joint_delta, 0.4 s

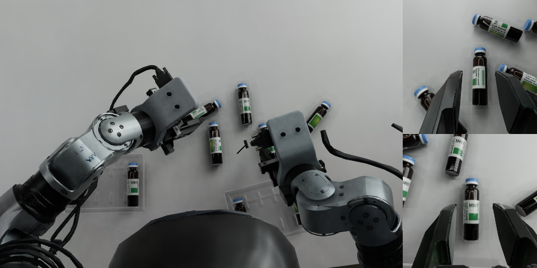R joints -12 -22 3 -43 85 81 -60, 213 -112 42, 59 14 -80, 22 -98 -1, 33. L joints -45 47 -42 -17 -42 47 -16, 277 10 41, 32 -68 -66, -90 -43 2, 31. Camera 118 11 723, 18 -1 -98, -8 -100 0

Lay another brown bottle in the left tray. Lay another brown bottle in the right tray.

R488475532514533454456499 L491491499506499505503499
